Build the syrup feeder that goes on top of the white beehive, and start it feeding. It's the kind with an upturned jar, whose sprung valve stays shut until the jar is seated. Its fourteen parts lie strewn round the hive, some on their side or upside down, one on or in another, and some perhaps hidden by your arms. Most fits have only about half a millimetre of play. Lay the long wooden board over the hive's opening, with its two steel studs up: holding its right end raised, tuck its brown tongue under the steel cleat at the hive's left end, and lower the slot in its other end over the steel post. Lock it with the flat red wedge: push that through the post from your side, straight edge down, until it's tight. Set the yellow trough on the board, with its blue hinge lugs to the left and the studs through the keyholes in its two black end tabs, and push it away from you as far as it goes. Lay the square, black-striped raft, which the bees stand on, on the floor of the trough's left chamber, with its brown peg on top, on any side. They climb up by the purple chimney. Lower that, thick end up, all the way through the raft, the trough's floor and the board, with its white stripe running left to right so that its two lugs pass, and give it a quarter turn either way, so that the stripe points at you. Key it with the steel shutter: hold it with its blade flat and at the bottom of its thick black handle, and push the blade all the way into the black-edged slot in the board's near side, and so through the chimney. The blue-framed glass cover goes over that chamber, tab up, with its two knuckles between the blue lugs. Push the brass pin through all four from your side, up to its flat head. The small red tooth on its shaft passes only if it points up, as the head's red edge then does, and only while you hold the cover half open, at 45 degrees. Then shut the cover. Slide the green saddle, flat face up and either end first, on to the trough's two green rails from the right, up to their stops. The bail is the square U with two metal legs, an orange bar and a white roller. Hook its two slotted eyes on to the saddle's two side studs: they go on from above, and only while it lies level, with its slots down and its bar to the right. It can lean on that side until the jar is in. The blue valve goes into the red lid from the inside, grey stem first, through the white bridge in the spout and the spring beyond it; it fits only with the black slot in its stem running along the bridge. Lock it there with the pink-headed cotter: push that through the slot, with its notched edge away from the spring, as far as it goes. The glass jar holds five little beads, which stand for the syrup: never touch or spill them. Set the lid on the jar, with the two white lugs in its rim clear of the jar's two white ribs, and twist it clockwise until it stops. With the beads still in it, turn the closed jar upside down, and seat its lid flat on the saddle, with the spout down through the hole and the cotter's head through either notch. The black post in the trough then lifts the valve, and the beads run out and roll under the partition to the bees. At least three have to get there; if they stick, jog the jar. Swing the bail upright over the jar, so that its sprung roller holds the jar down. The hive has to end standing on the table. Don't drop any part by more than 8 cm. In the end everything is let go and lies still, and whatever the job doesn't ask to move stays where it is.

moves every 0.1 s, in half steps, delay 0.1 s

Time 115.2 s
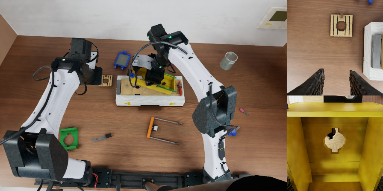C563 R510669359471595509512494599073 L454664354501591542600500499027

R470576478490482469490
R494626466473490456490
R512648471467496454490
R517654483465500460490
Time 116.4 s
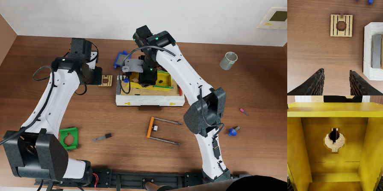C563 R505670356484598509498490599073 L454664354501591542600500499027

R498570496488498477490
R496556504495498480490
R498556506495500480490
R498556504493500482490
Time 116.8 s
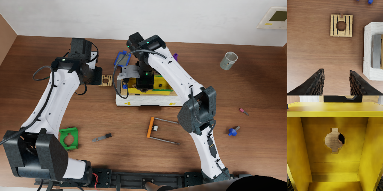C563 R504675354494600506495493600073 L454664354501591542600500499027

R498556506493502484490
R500554506493502486490
R500554506493504486490
R500554504493502484490
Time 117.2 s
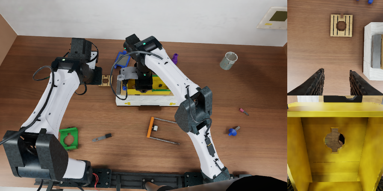C563 R504677354498600507494493600073 L454664354501591542600500499027

R498552504493502486490
R500550504491502489490
R500548506491504491490
R500548506491504493490
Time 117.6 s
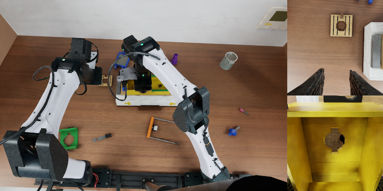C563 R504677354501600507493493600073 L454664354501591542600500499027

R500548506491502493490
R502544502491502493490
R502534500494502496490
R500528496492502499490
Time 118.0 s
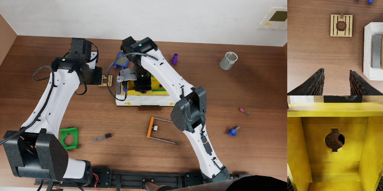C563 R505680355505600507494494600073 L454664354501591542600500499027

R500526494492500501490
R498524494492500501490
R498520494492500503490
R498520494494500502490
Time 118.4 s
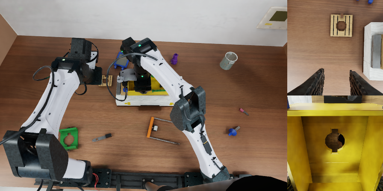C563 R505681355506600506494494600073 L454664354501591542600500499027

R495520492492500503490
R495518490492500501490
R495518492492500501490
R495518492492500503490
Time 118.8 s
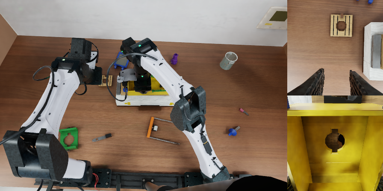C563 R505681355506600507494494600073 L454664354501591542600500499027

R495518492494500502490
R495518492492500501490
R495518492492500501490
R495518492492500501490
R495518492494500500490
R495518492494500502490
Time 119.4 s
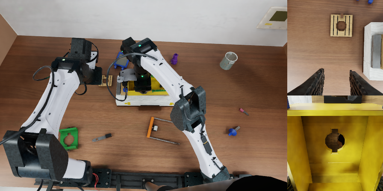C563 R505681355506600506494494600073 L454664354501591542600500499027

R498512494492500501490
R498508494492502501490
R498504496492504501490
R502500496490508501490
R502500498492510501490
R502500500494510502490
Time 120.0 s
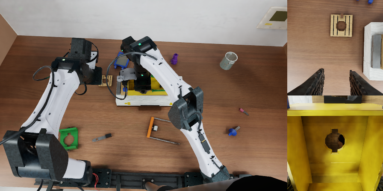C563 R505681355506600503495497600073 L454664354501591542600500499027

R500504500496508502490
R500506498496508502490
R500508498496508500490
R502512496496508500490
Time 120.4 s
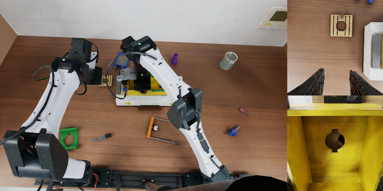C563 R505681355506600503496497600073 L454664354501591542600500499027

R502512498496508500490
R502512496496508500490
R502512496496506500490
R502512496496506500490
R502512496494506500490
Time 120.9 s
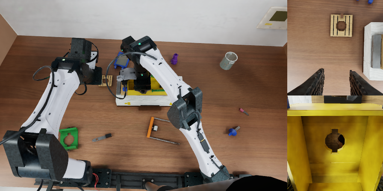C563 R505681355506600503496497600073 L454664354501591542600500499027

R502512496494506500490
R502512496496506500490
R502512496496506500490
R502512496494506500490
R502512496494506500490
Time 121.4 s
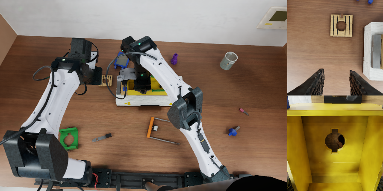C563 R505681355506600503496497600073 L454664354501591542600500499028

R502512496494506500490
R502510496494506500490
R502512496494506500490
R502512496496506500509
R502512496496506500500
R502512496494506500500
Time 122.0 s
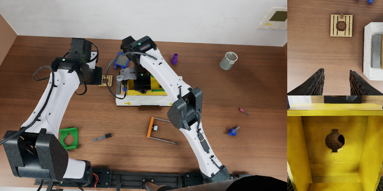C563 R505681355506600503496497600073 L454664354501591542600500499028

R502512496494506500500
R502512496494506500500
R500514496495504508500
R496516496497504518500
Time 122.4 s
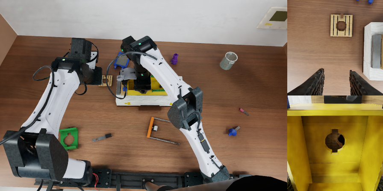C563 R505681355505600503497497600073 L454664354501591542600500499028

R496514494498502524500
R499506492498498526500
R503498490496496526500
R503494488496496526500
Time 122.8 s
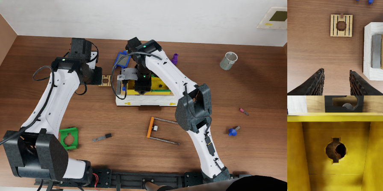C563 R503684356490599503499497600073 L454664354501591542600500499028

R505492488496496526500
R505488488498496528500
R507486487498496528500
R507484487498496528500
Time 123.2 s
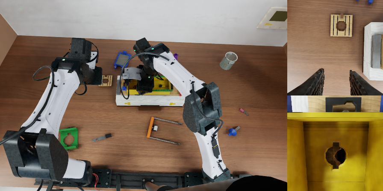C563 R502685356474596502500498600073 L454664354501591542600500499028

R507482487498496526500
R509480487500498526500
R509480487499498518500
R509484489495498514500
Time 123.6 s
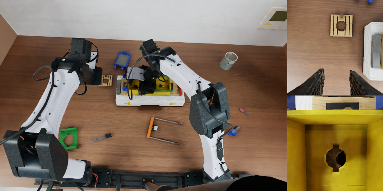C563 R501685356462592503499496600073 L454664354501591542600500499028

R507490491495498508500
R507492491495498508500
R507492491495498508500
R507492491496498506500
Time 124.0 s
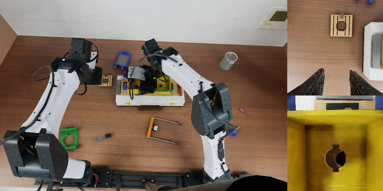C563 R501684356460591503499496600073 L454664354501591542600500499028

R507492491496498506500
R507492491496498506500
R507492491496498506500
R507492491496498506500
R507492491496498506500
R509492491496498506500
R509492491496498506500
R507492491496498506490
R507492491496498506490
R507492491496498506490
